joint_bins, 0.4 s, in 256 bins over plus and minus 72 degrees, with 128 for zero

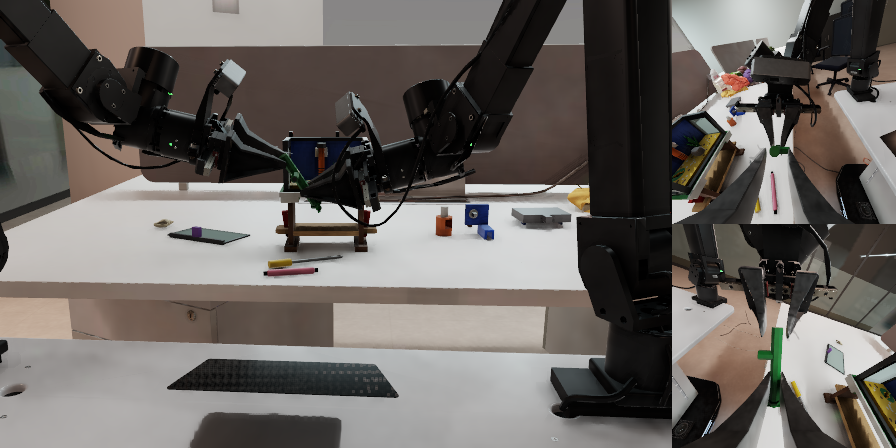R joints 27 99 46 24 -60 -43, 281 6 130, -2 97 -26, 96 8 25, 10. L joints -20 79 36 15 57 41, 264 48 170, 13 -96 -24, -97 -7 -25, 24. Camera -474 -85 264, 97 8 -23, 8 -100 0

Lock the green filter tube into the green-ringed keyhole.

128 128 128 128 128 128 0 127 129 128 129 127 127 0
